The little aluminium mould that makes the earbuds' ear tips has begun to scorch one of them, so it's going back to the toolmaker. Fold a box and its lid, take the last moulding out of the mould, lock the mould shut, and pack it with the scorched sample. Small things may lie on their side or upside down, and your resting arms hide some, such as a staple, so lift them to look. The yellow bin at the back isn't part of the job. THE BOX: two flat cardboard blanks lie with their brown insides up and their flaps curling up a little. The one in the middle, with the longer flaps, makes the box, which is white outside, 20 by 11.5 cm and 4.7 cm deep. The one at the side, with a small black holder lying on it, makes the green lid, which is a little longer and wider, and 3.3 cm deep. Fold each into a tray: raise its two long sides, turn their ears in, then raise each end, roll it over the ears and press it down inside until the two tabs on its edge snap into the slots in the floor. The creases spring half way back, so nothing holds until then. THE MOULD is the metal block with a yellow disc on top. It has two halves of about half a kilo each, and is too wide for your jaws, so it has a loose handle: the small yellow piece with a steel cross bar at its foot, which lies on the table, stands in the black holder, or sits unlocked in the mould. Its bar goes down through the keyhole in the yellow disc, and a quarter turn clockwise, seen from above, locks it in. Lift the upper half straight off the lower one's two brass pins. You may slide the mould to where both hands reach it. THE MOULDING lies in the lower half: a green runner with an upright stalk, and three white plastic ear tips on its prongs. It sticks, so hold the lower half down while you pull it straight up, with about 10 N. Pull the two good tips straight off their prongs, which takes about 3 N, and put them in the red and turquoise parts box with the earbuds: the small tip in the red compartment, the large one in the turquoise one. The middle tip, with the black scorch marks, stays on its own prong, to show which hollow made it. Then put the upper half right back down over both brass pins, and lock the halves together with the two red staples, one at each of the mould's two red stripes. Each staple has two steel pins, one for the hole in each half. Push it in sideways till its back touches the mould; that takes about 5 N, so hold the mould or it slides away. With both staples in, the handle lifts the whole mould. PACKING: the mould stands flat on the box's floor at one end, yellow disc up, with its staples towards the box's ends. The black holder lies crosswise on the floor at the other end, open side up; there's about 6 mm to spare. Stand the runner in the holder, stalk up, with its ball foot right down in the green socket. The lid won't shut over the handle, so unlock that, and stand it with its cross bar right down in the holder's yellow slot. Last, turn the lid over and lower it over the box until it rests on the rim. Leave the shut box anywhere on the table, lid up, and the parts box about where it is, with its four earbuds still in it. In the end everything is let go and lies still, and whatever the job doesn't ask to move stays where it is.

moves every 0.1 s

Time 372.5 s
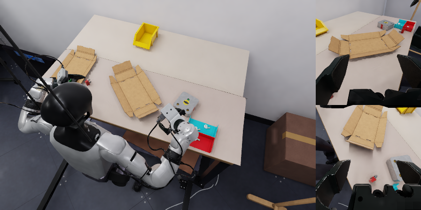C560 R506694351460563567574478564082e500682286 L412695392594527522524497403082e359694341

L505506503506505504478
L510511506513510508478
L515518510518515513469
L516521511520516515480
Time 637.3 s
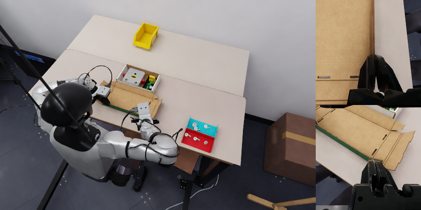C560 R480717362486570570598498521000e505657300 L434728383553581476464496407003e374680370

L504499515503499499498
L504499514503499500498
L502501509503499500498
L500504505503499500498
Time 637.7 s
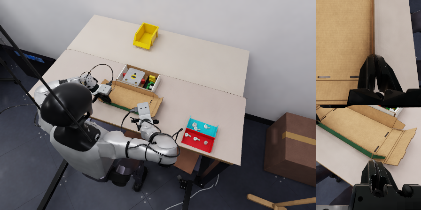C560 R480717362486570570598498521000e505657300 L435728386554581476464496407003e376681371

L499504504503498500498
L499503504502498500498
L499502504
L499502504
L499502504
L499502504
L499502503
L499502503
L499502503
R503516501 L499502503
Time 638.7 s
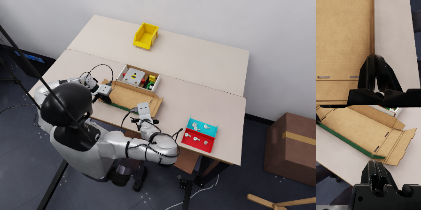C560 R479718362486570570598499521000e505658301 L436728386554581477464497407003e375681370

R506531502 L499502503
R511532510500505499500 L499502504
R516521519500510498500 L499502504
R517508528500515499500 L499502503
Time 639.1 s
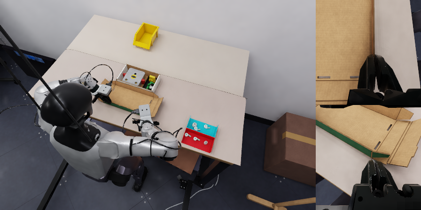C560 R481727366488570570599500517000e507664308 L436728386554581477464497407003e375681370

R519501533499519499500 L499502503
R521490539499521499500 L499502503
R522483542499523499500 L498502503
R523482545499521500500 L499502503
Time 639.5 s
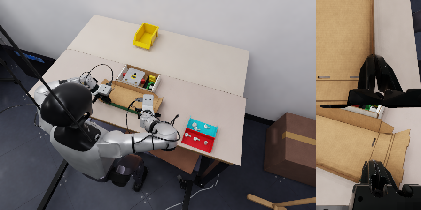C560 R486725379505572570600499494000e506667317 L436729386554581477464498407003e375681370

R523485546499518500500e494508526 L499502503
R526490549499512500500e493512526 L498502503
R527491553501507499500 L499502503
R528498550502504499500 L498502503
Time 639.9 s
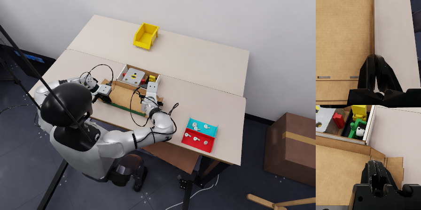C560 R491724395512574566599498484000e503670326 L436729386554581477464498407003e375681370

R527503547502503499500 L498502503
R518507523502503499500 L499502503
R511508502502503498500e499518495 L499502503
R500503482503502499500e509515478 L499501502
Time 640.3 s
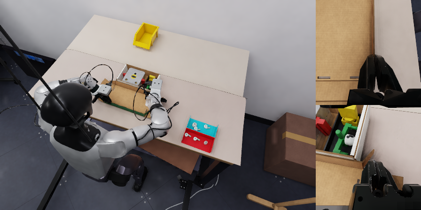C560 R496730400514575565598498480000e501674331 L436729386554581478465498406003e375681370

R492493478504500499500 L499501502
R487474474505499499500 L499501501
R483467469504499500500 L499501501
R488463466504500504500 L499501501
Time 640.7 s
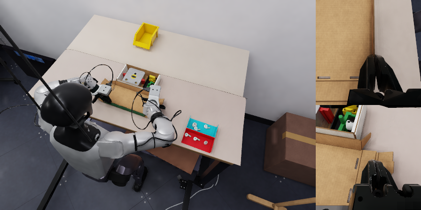C560 R495726390517574566598496479000e505674322 L436729386554581478465498406003e375681370

R491465465503500507500e509480460 L499501502
R514475471503503517500e505480457 L499501502
R531482480504504526500 L499501502
R539493490505506530500 L499501501
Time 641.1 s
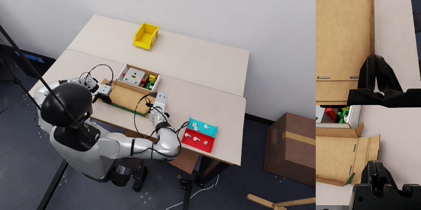C560 R499721376502577564595518475000e507668307 L436729386554581478465498406003e375681370

R538502495506508529500 L499501501
R519515505507508525500 L499501501
R505528509505507520500 L499501502
R499522508503505512500e495530505 L499501502
